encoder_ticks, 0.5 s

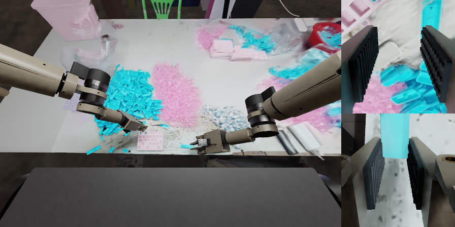R joints 26 104 102 104 -67 -21 -8, 257 -106 55, 0 48 -88, 100 1 0, 16. L joints -45 91 47 -110 81 -26 -60, 365 150 61, 17 -23 -96, 63 78 -7, 30. Base. Head 0 66. Camera 173 2 639, 41 1 -91, 0 -100 -1
2341,3237,3210,3234,1289,1811,1958,16,1538,3084,2588,794,2966,1754,1361,30,0,0,2048,2048,2798

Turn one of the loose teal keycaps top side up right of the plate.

2341,3237,3210,3234,1289,1811,1958,12,1506,3106,2610,797,2916,1725,1360,31,0,0,2048,2048,2797
